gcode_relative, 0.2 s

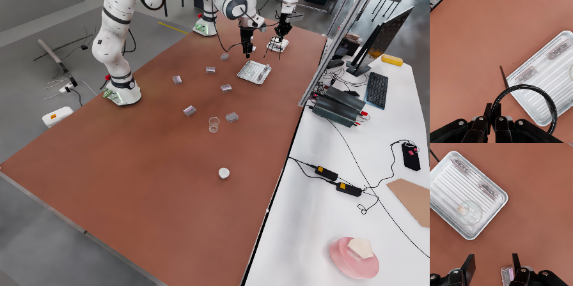R 543 -17 229, 15 11 -98, 66 -75 2, 52. L 675 302 226, 11 -4 -99, -65 -76 -4, 8. Camera 860 -1152 860, -22 55 -81, 89 46 7

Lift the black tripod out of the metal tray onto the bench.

T1 G91 G1 X-4.5 Y39.9 Z-29.5 A1.6 B-0.8 C2.4 S52.5
T2 G91 G1 X33.3 Y37.8 Z-11.5 A-0.2 B0.3 C2.3 S0.0
